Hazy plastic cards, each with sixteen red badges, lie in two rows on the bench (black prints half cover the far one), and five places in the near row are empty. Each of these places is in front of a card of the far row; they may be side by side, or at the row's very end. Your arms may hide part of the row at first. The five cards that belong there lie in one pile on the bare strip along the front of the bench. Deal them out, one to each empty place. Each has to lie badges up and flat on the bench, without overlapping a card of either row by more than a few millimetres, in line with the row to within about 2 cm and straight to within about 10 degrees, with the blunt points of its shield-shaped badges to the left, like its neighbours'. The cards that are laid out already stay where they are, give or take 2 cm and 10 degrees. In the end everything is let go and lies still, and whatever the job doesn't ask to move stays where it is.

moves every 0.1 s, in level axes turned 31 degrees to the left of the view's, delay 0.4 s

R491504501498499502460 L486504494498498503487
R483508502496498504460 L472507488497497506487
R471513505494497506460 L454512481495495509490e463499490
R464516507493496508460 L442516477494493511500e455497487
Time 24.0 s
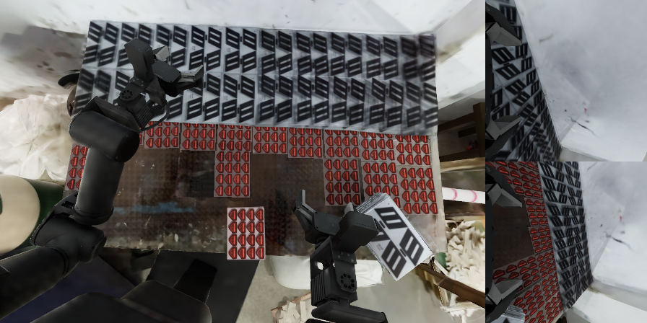C551 R526650373558558557569501428107e440645295 L501650497585526545547499412107e384649426

R458519509492495510460 L436517476494493512500
R457522506490496510460e533497483 L437517474492493512500
R458525501486496511460e540497484 L437517474492493511500
R452527502485495512473e534500493 L438516474492493511500e463489474
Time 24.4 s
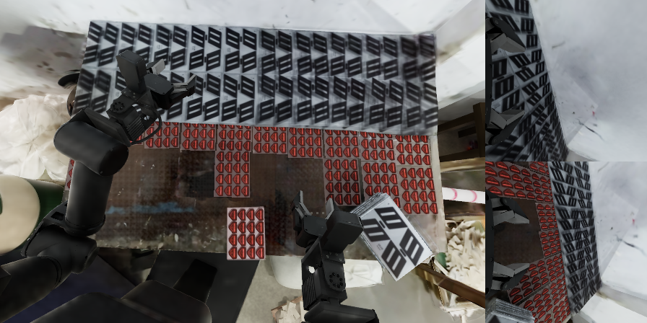C551 R517655374553565554571501430062e440645295 L489653492580537548552498415094e376649422

R445529502484494514488e529500496 L436518474491492511500e463487475
R441532503484494514500e527499495 L435516477492493511500
R441534503484493514500e526497494 L435517475491493511500
R445533504485493512500 L436517474491492511500
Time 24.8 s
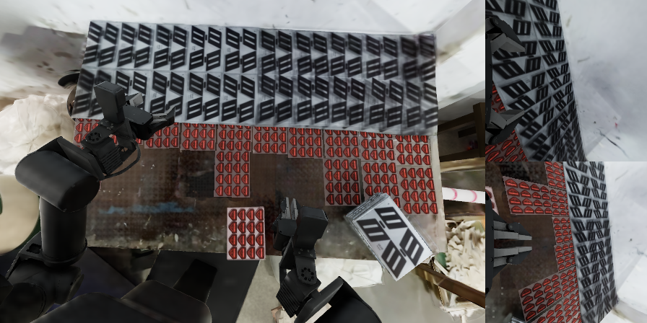C551 R504662378544574551574502433006e445644292 L464659481568554550560499420094e362647411

R454528506488494509500 L437516474490492511500
R458527504488493507500 L436517474490492511500e471473468
R460527503489493507500e575478513 L436515475490492510500e461465475
R463528502489493505500 L431517477490492511500
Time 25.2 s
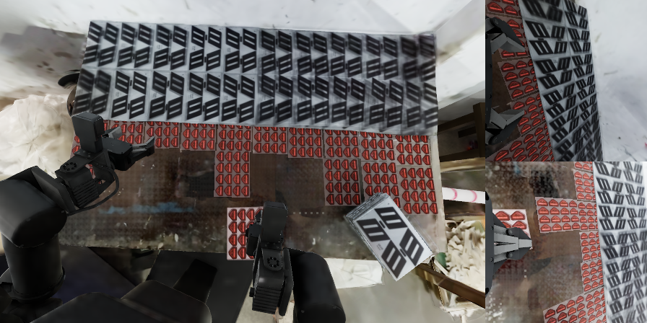C551 R483672379527589538578503437000e456643290 L440666472554569549568499427094e350641400

R466527503490494505500 L431517477490492511500
R471526504491495504500e519500531 L432517474490492511500
R480520505494497503500 L441516478491494510500
R486516504496498502500 L451513480492495508500
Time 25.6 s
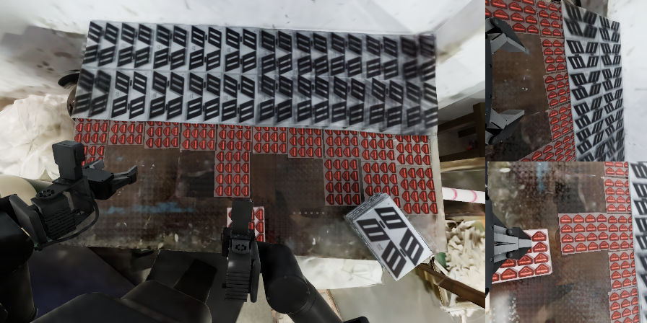C551 R466683381513596525581504442000e482636290 L416671461540582542575498434094e339630388

R492513502 L468508487494496505500e480466498
R495510501e506498506 L476506490496498504500e483472503
R498506500e508496504 L486504496498499503500
R501502500 L494502497
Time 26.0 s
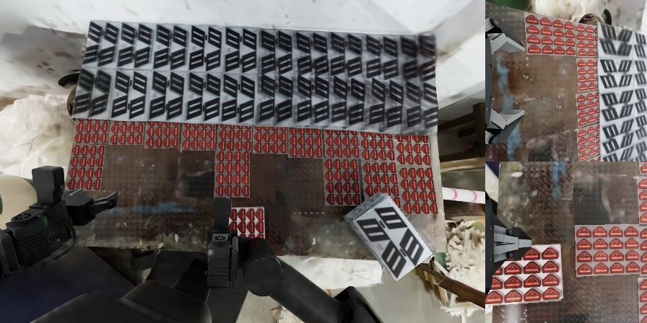C551 R455692382506599514584502446000e489636300 L393677452526590535581499441094e327613380

hold
Le498497501
Le498496501
hold
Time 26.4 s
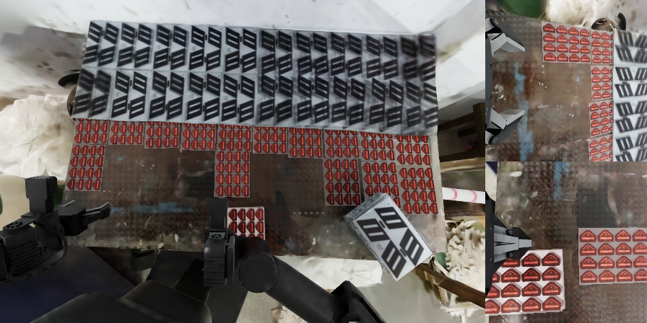C551 R453696383505599513585503447000e490636302 L386679449521593531583500444094e322605380

hold
hold
R500503501
R500507501500499500500
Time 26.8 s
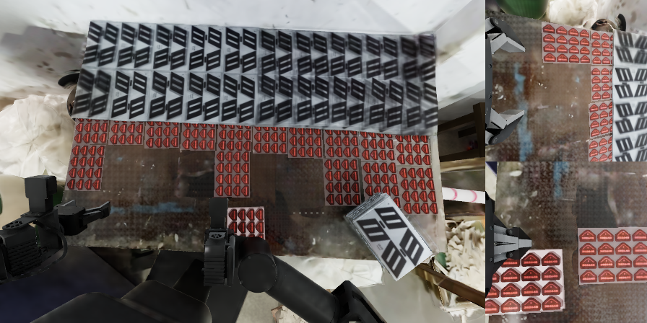C551 R453696383505599513585503447000e490636302 L386679449521593531583500444094e322605380

R499508502
R498509502
R497510503500498501500e507497507
R497509502e509496507
R501506502
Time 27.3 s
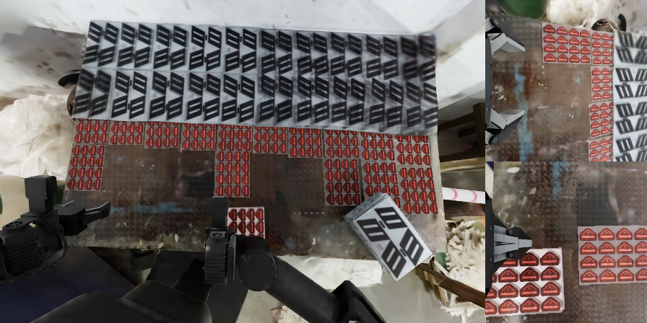C551 R454697383506599513585502447000e491636302 L386679449521593531583500444094e322605380

R500504501
R499503500
R498503501
R498504501
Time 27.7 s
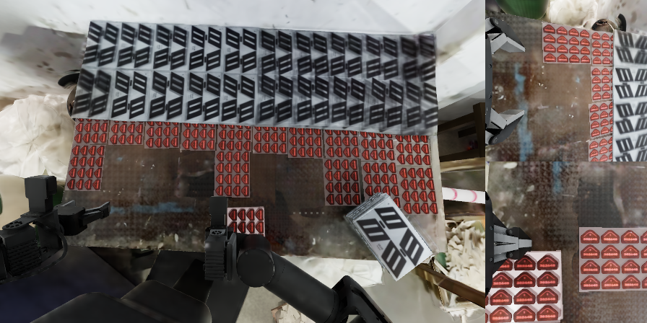C551 R453701384505599513586503448000e492635304 L386679449521593531583500444094e322605380

R498503501
R499502500
R499501499
R499501499
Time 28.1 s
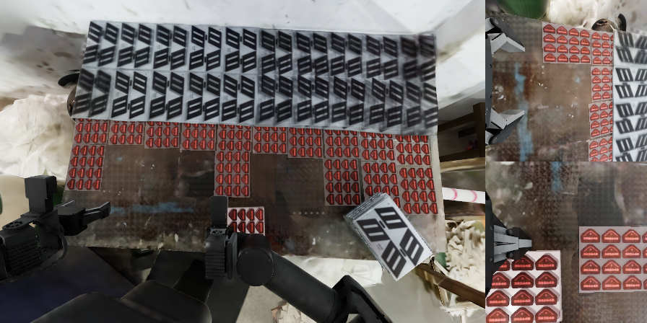C551 R454702384505599513586502448000e492635304 L386679449521593531583500444094e322605380

hold
hold
hold
R500500500
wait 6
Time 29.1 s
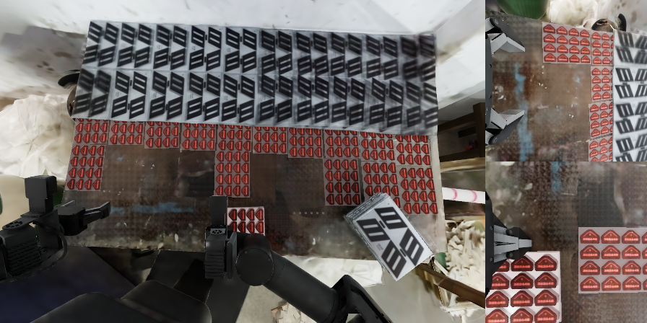C551 R453702384505599513586503448000e492635304 L386679449521593531583500444094e322605380

hold
R499498500e500500500
R499493499e500500500
R499491499e501499500
R499494500e501500500
R500498500
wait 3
R504499498
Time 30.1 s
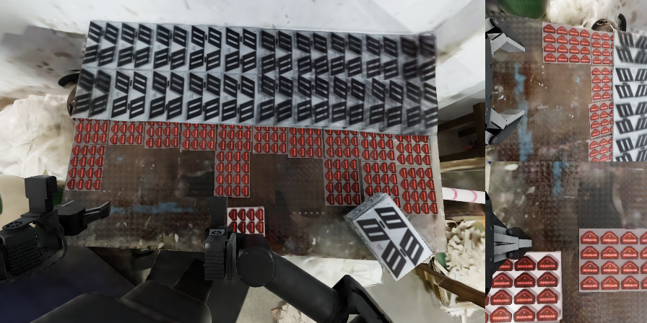C551 R453700384504599513586503449000e493635304 L386679449521593531583500444094e322605380

R508499495
R510500494
R510500494
R512499492e513488494
R515499491e515485493
R519499489
